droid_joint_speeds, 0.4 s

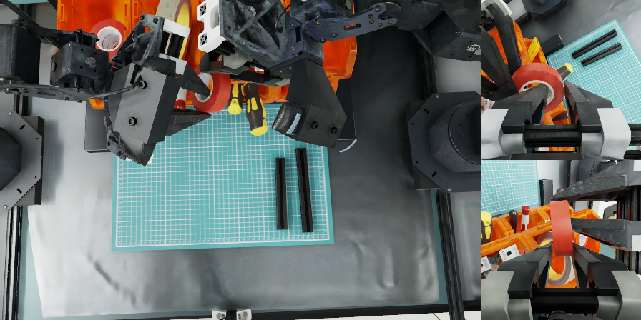R joints -6 -6 -4 6 57 -97, 33 -6 373, 0 69 -72, 1 72 69, 19. L joints -1 -8 2 2 53 28, -4 15 354, 0 -70 -71, -87 35 -35, 16. Camera -158 -29 810, 18 0 -98, -4 -100 -1

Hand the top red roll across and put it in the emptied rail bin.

[0.00, 0.00, 0.01, 0.00, 0.00, 0.00, 1.00, 0.00, -0.01, 0.01, -0.01, -0.01, 0.02, 0.53]
